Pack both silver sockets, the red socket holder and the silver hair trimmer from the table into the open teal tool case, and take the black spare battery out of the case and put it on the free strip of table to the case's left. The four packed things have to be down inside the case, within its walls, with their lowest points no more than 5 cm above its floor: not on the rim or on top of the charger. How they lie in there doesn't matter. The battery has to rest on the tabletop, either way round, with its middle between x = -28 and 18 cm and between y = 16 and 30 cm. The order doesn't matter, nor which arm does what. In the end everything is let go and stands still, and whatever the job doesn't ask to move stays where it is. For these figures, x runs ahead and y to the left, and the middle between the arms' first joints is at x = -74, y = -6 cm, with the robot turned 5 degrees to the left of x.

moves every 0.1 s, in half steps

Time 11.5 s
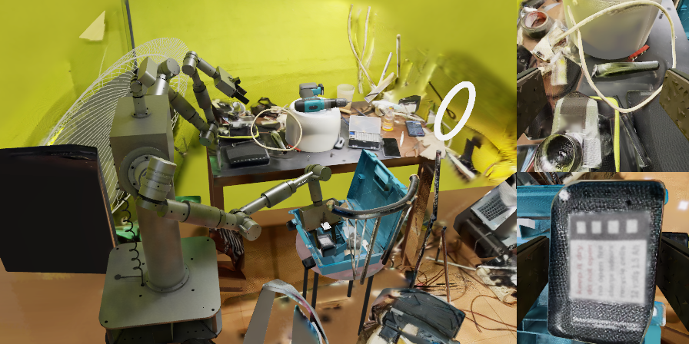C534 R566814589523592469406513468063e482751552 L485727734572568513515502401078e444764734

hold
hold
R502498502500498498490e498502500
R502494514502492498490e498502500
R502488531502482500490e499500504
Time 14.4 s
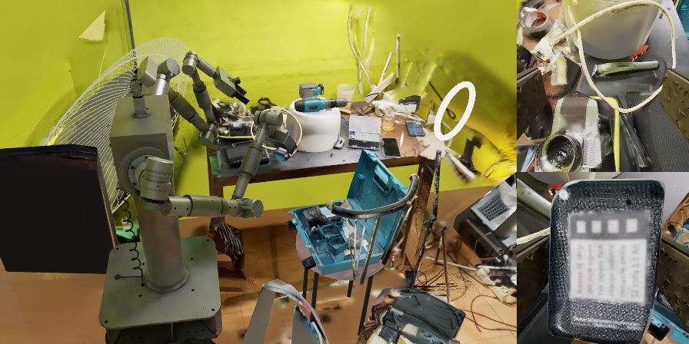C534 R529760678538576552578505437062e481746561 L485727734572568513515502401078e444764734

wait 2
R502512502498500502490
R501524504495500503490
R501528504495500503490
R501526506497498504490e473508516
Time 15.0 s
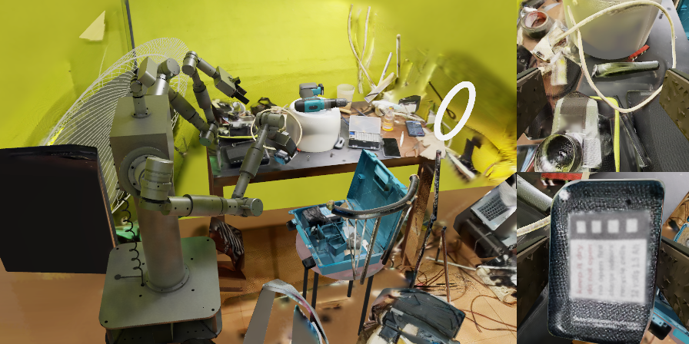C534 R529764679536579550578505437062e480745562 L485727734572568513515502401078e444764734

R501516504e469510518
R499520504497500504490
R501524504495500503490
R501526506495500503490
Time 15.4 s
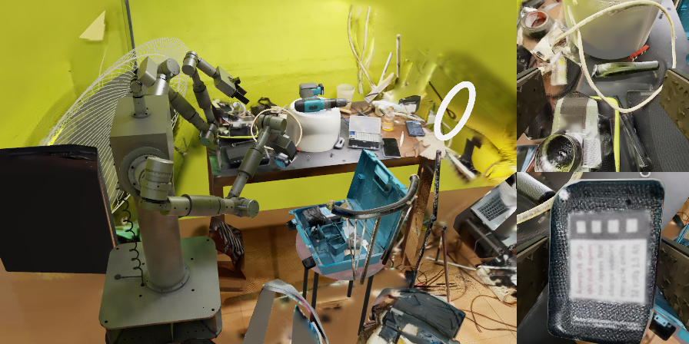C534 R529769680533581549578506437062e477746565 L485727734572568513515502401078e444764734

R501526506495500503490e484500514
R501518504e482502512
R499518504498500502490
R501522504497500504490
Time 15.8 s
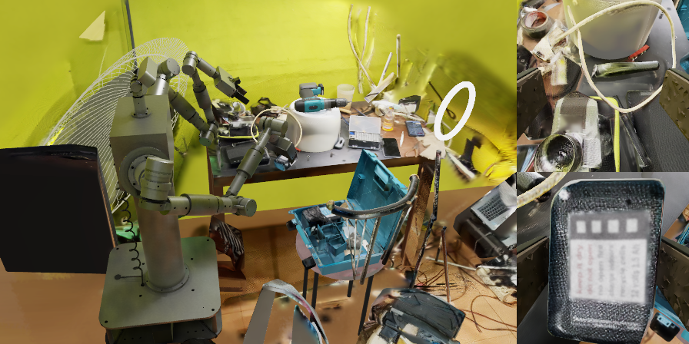C534 R530774681532583547578505437062e475746567 L485727734572568513515502401078e444764734

R501514504498500502514
R500502502500500500512
R498498500500500500507
hold
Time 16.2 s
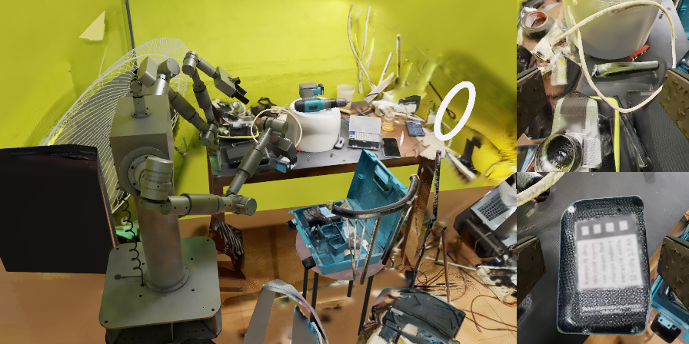C534 R530774682532583547578505437075e475746567 L485727734572568513515502401078e444764734

hold
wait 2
R499490496502500498500
R495480491505500497500
R495478491
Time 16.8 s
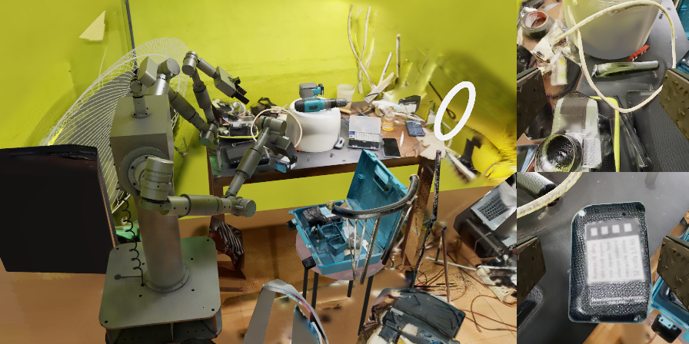C534 R528771681533581549578506438075e474747566 L485727734572568513515502401078e444764734

R493480491503500496500
R495478489505500497500e485516494
R495476489505500497500e482516495
R493476489505500497500
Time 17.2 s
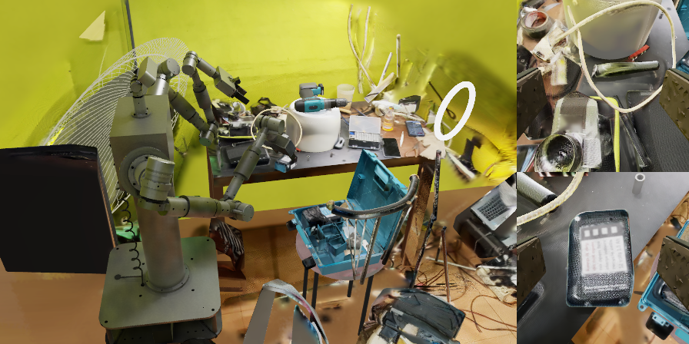C534 R529766678535579551578505437075e472749565 L485727734572568513515502401078e444764734

R495486491
R495486491502500498500
R493478491505500497500
R495480491505500497500
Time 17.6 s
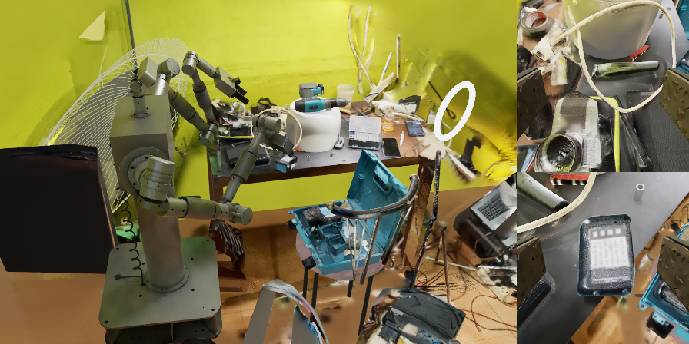C534 R526762677536576553578506438075e471751564 L485727734572568513515502401078e444764734

R499492494
hold
hold
hold
R501500494e498502498
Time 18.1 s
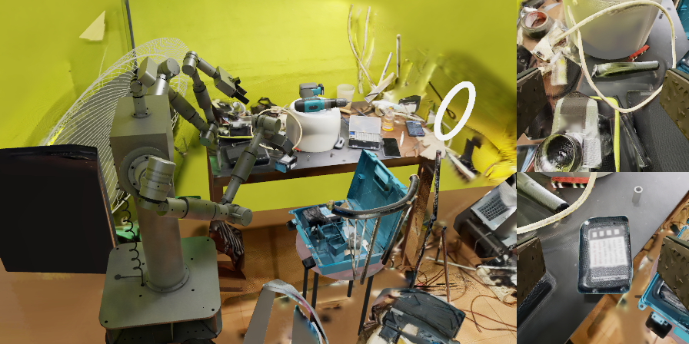C534 R526761676537576554578506438075e471752563 L485727734572568513515502401078e444764734

R505498477502504502500e495510489
R513498451503506505500e491522477
R519498424505508507500e485532464
R523500398507510509500e479542451
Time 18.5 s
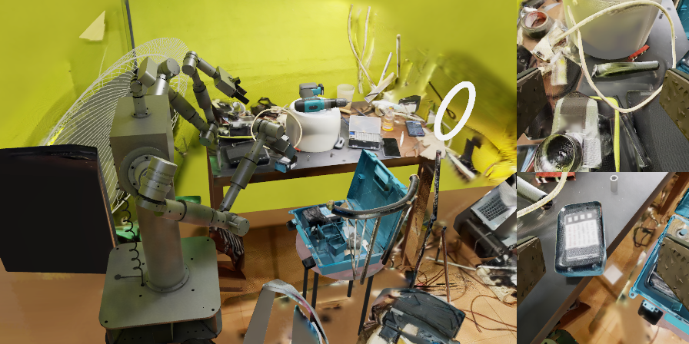C534 R529760664537576554575510435075e468757557 L485727734572568513515502401078e444764734

R524502374507514509500e472546441
R521508350505516509500e463550434
R516508329505518507500e454552427
R508508313503522505500e446548422
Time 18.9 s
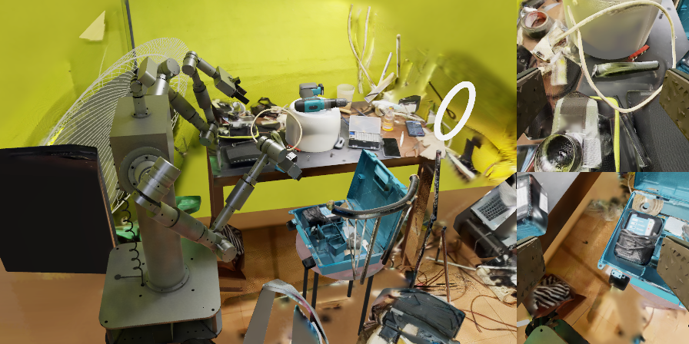C534 R533761630539575553565517426075e460768543 L485727734572568513515502401078e444764734

R496514303497522504500e439546421
R481514303493522503500e434538422
R465512303492522501500e426534421
R452510313490520499500e422526422
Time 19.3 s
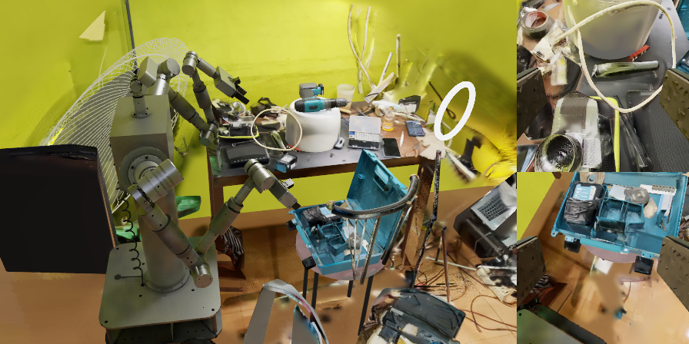C534 R528763588546578542553514416075e446775526 L485727734572568513515502401078e444764734

R441508330486520498500e421520428
R436508352484518498500e428512435
R438500378486514498500e435506444
R445498405486510498500e449502458
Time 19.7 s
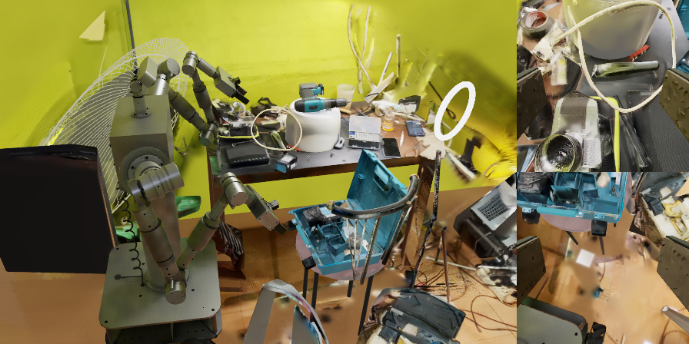C534 R515763559552581528543504410075e433778514 L485727734572568513515502401078e444764734

R457500431490506499500e460500468
R475502462494504501500e476500482
R492500487e495500495
hold
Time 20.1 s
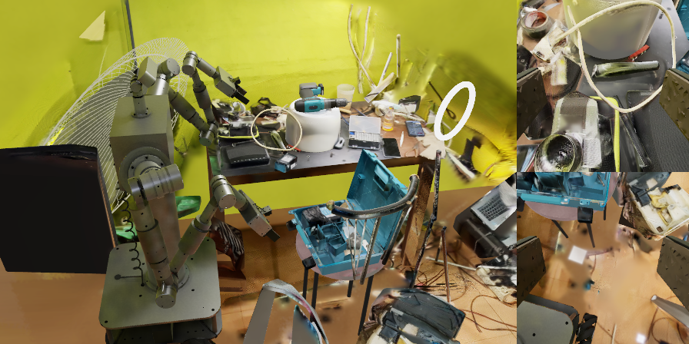C534 R510763552552582523540500408075e428778510 L485727734572568513515502401078e445764734

hold
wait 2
L507500491e505498495
L529500466497506506500e521492483
L556500433496510512500e543480468
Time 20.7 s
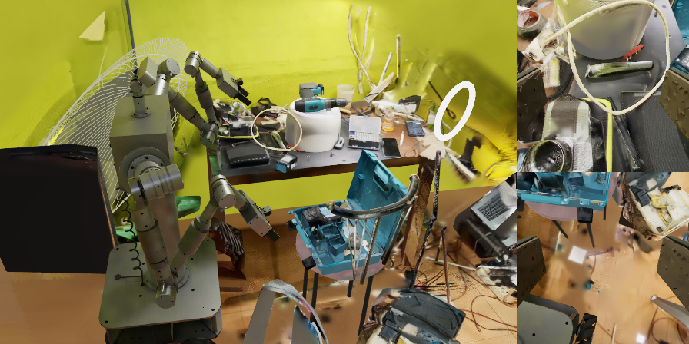C534 R510763552552582523540500408075e428778510 L490727729570570510513501401078e448762731

L574496403498514514500e555472451
L582494380498516516500e563464440
L580490364497518518500e566456433
L571488357501518518500e565450426
